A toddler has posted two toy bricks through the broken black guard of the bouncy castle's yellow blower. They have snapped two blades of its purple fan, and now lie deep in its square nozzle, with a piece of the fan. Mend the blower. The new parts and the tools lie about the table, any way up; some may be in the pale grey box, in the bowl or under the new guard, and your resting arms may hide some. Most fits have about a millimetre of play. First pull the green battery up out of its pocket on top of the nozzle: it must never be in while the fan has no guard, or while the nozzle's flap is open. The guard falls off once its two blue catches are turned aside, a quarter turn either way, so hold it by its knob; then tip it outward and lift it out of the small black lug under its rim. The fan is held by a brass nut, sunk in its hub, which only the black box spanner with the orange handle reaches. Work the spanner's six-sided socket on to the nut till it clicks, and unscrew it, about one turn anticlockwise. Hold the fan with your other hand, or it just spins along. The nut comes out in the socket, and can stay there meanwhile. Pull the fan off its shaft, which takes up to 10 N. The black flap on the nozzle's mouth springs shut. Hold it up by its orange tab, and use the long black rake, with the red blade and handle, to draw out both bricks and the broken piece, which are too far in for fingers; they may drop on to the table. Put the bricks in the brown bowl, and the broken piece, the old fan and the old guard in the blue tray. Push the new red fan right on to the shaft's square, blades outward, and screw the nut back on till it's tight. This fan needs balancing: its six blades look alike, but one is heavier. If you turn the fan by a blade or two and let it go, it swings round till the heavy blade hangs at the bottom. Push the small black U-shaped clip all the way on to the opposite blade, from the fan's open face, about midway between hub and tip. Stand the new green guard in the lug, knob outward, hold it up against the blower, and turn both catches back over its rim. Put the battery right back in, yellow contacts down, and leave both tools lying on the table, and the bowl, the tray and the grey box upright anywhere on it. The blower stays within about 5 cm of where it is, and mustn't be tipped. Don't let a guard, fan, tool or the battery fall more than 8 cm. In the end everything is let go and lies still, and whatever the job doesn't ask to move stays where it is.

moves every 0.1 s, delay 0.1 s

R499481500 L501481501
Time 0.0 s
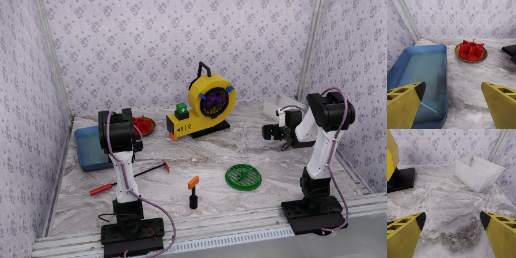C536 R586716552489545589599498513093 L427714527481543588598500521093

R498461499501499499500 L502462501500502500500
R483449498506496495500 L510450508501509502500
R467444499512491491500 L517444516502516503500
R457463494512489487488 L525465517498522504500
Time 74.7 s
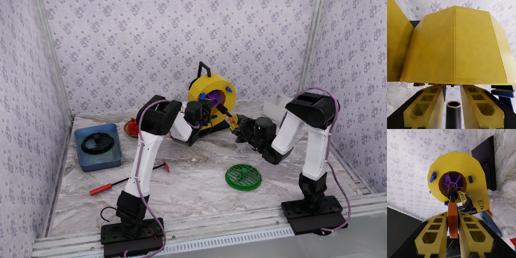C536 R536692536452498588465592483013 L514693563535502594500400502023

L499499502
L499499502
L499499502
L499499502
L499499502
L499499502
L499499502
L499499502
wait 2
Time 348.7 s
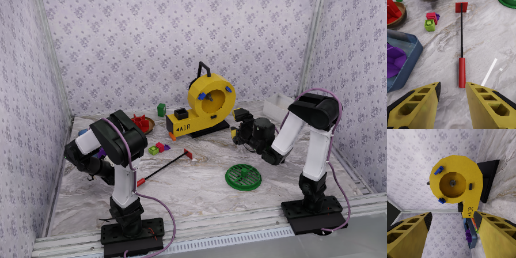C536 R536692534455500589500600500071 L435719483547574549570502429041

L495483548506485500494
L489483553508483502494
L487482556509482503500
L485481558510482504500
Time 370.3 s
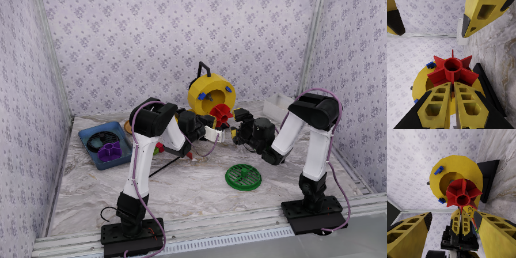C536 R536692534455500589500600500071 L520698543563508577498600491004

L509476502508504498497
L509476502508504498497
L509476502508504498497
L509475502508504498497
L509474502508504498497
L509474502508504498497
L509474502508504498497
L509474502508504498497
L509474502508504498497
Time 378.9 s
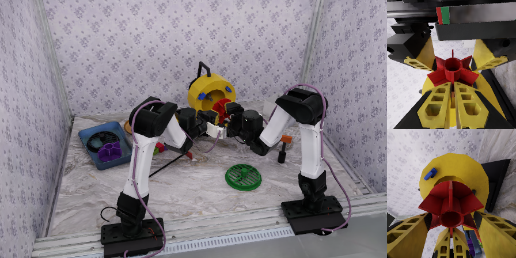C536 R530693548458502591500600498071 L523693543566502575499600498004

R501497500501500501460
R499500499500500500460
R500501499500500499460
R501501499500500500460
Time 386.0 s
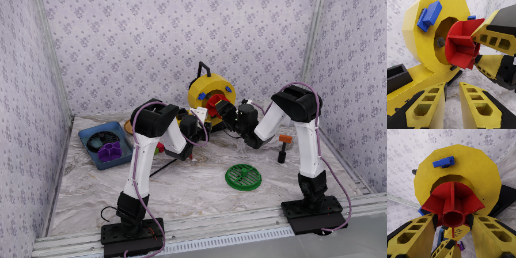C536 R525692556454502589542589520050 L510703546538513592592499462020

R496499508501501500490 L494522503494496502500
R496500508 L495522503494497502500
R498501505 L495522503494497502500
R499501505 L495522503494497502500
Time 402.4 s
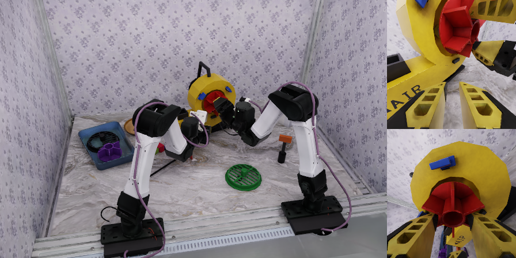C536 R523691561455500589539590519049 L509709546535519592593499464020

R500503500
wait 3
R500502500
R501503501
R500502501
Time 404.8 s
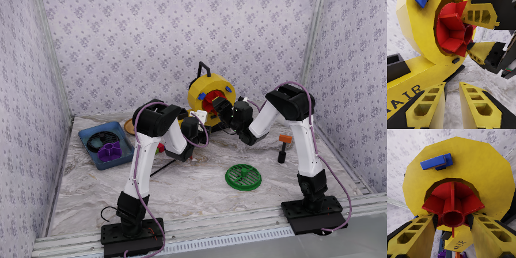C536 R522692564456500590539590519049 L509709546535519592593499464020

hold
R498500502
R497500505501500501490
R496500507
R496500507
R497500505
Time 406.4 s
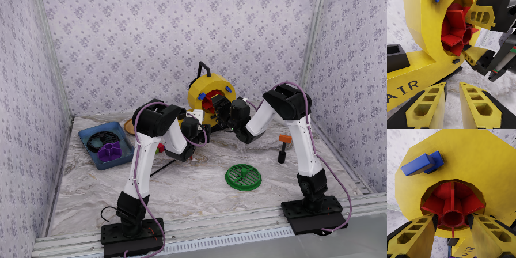C536 R520692567456499590522597512049 L509709546535519592592476469020

R496499506489499520490 L497481499495498469500
R496500506489499520490 L496480498495498469500
R497500504492499515490 L496479497495498469500
R498500502494499509490 L497480497495499469500
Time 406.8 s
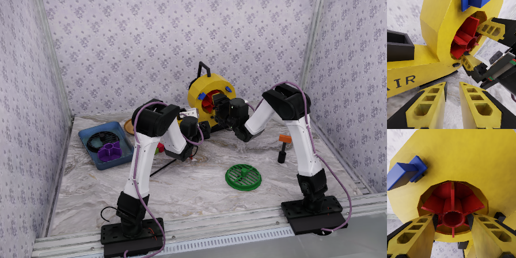C536 R519692569456500590504600502049 L509706547535516592584451477020

R499500500497499504490 L497481496495499469500
R499500499498499502490 L496483496495499469500
L496484495494499469500
L495483495495499469500
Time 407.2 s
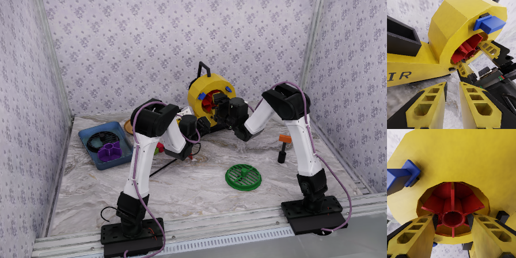C536 R519692570456500590500600500049 L509703547535512593570431483020

L495482496495499469500
L495482496495499469500
L495482496495498469500
L494482496495498469500
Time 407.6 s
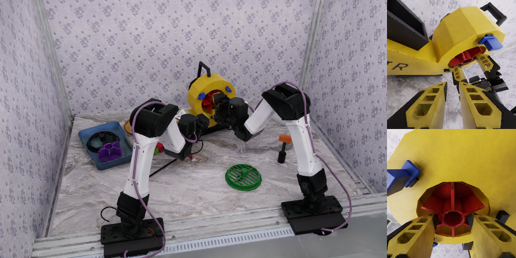C536 R519692570456500590500600500049 L508700547535509593545411491020

L494483496494498469500
L494484497494498469500
L495484500494497470500
L496485504495497471500
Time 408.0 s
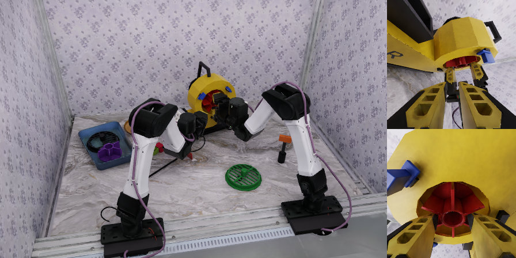C536 R519692570456500590499600500049 L508697547536506593519402499020

L496486504497497478500
L497485507500497485500
L499486509501498491500
L499487511502498494500
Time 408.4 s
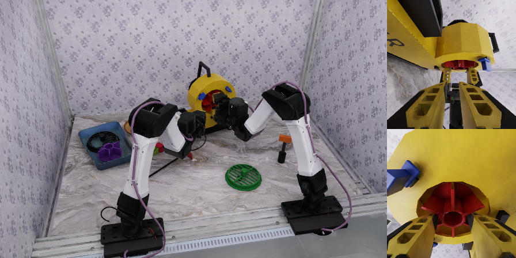C536 R519692570456500590499600500049 L509696548535504594503400503020

L499492511501498497500
L499498512
L498503510
L497508508
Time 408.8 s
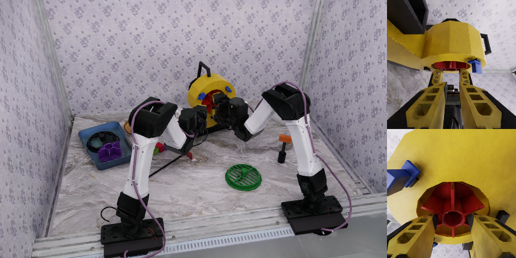C536 R519692570456500590499600500049 L510690550535499594499400500020

L496513506497498501500
L495514505497498501500
L496513504497498501500
L496510503
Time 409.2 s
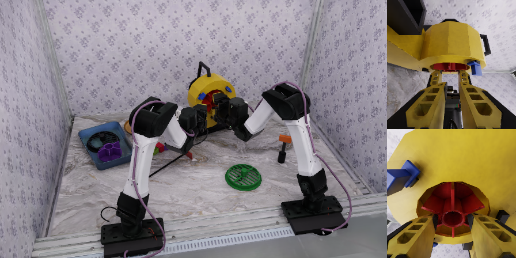C536 R519692570456500590499600500049 L510691551534500594499400500020

L497509503
L497509503
L497509503
L497509503
L497509503
L497508503
L498505502
L499502501
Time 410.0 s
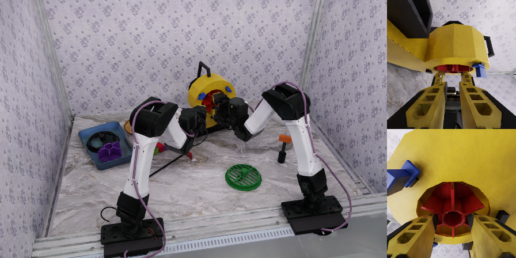C536 R519692570456500590499600500049 L509694551533502594500400502020

hold
hold
L503499506500501500500
R500500499 L505499511499501501500
R500500498 L506499513
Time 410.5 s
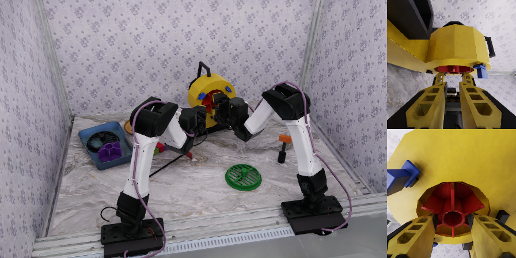C536 R519692570456500590499600500049 L509693553533502594499400502020

L505501508
L505504505498503502500
L505505505498503502500
L506504507498503502500
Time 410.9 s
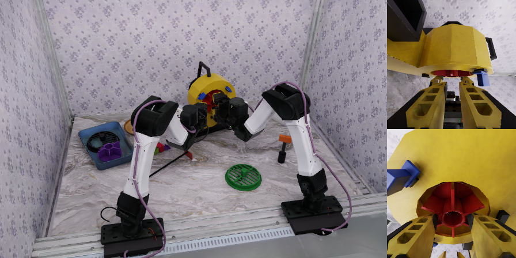C536 R519692570456500590499600500049 L509693556532503595500400503020

L507502507499503502500
L508502507499504502500
L507503504499504502500
L507503501499504502500
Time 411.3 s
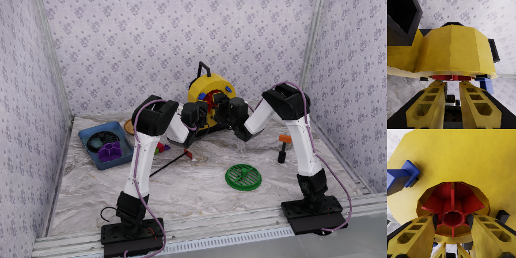C536 R519692570456500590499600500049 L510692559531503595500400503020

L507503499499504502500
L507502498499505502500
L507501498500505502500
L507501498500504501500
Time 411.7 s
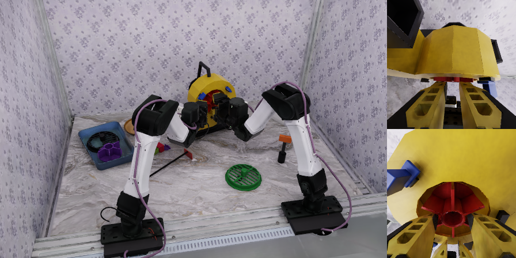C536 R519692570456500590499600500049 L510693559531505595501400505020

L507500498501504501500
L507500498501504501500
L507500498501504501500
L506499498501504501500
L506499498501504501500
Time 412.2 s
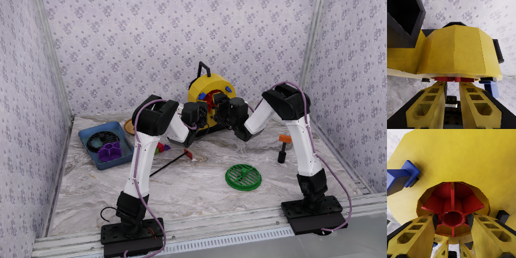C536 R519692570456500590499600500049 L510693559532505595501400505020

L506498498501504501500
L505498498501503501500
L505498498501503501500
L505498498501503501500
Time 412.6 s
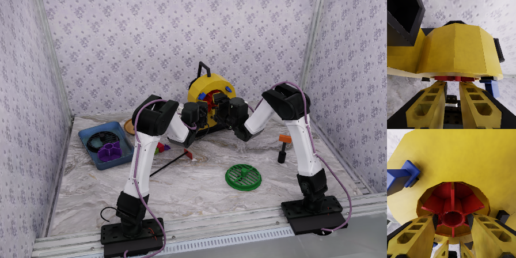C536 R519692570456500590499600500049 L510693559532505594501400505020

L505498498501503501500
L505498498501503501500
L505498498501503501500
L504498499
L503498499
L502498499
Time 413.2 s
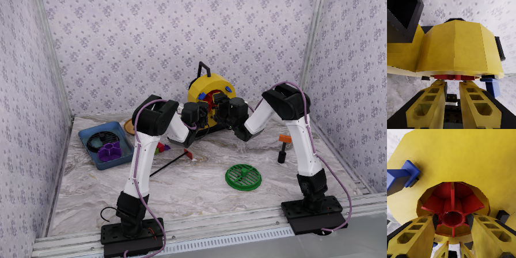C536 R519692570456500590499600500049 L511693559534505594501400505020

L501498500
hold
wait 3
L502498503
L503499507
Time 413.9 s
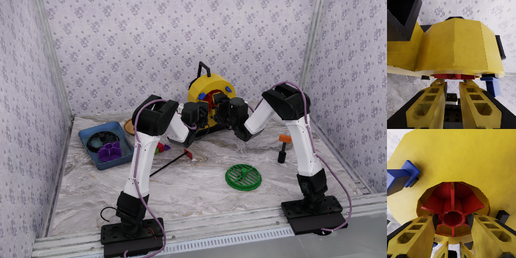C536 R519692570456500590499600500049 L512693559535505594502400505020

L504500509501500499500
L504502509
L503502508
L502502507501500499500
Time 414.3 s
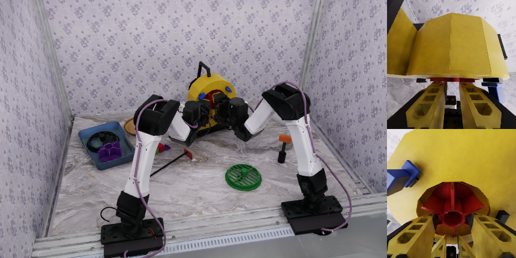C536 R519692570456500590499600500049 L513693562535503594501400503020

L502502508
L502501507
L500500505
L499501503
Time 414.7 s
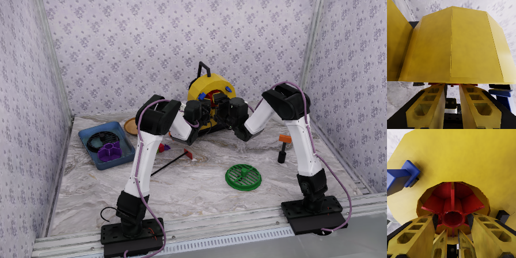C536 R519692570456500590499600500049 L514693564535502594501400502020

L499502502
L499502501
L499501501
L498502501
L498502501
L499502501
L499502501
L499502501
L499502501
L499502501
L499501501
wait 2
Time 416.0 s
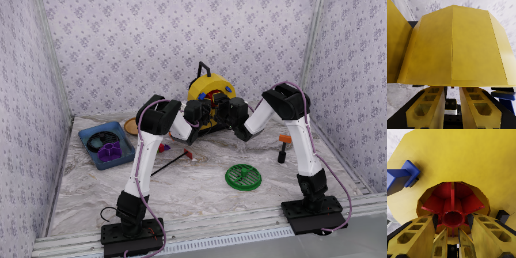C536 R519692570456500590499600500049 L514693564535503594501400503020

hold
L499500500500499499481
L499500500500499499481
L499500500500499499494
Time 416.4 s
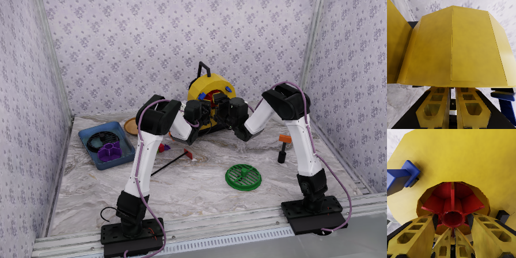C536 R519692570456500590499600500049 L514693564535503594501400502004

hold
hold
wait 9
R500500498500499498523
R500500498500499498523
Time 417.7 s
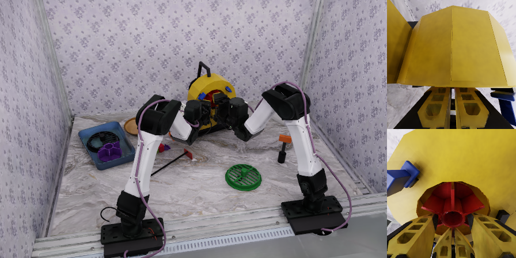C536 R519692570456500590499600499050 L514693564535502594501400502004

R500500498500499498521
hold
R502499499
R503498500
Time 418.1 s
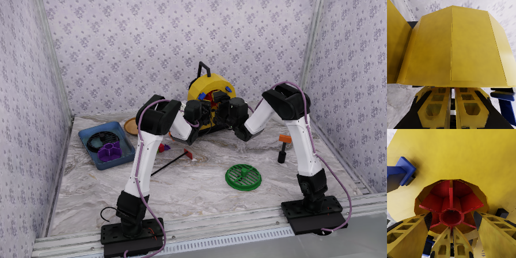C536 R518693569455501589499600499071 L514693564535502594501400502004

R507498489
R513498479
R518499468
R519497463
R520486463503502497500
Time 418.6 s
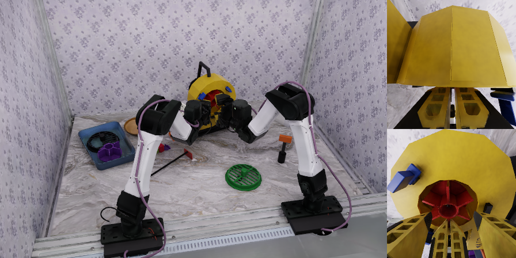C536 R523695563455505589502600496071 L514693564535502594501400502004

R520477462505502494500
R516476471505502494500
R513485479503503492475
R511500485500503489475
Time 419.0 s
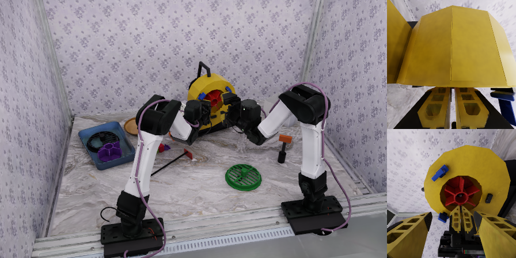C536 R527683554454498589502600503060 L514693564535502594501400502004

R517506480497501481486
R523501476498498475500
R525500475499494472500
R523506478499490471500
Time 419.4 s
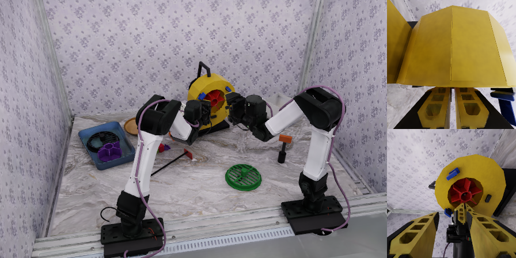C536 R532676548452503588516599505046 L514693564535502594501400502004

R522525483497488469500
R520536483495485468500
R517538482495483469500
R516533481495481470500
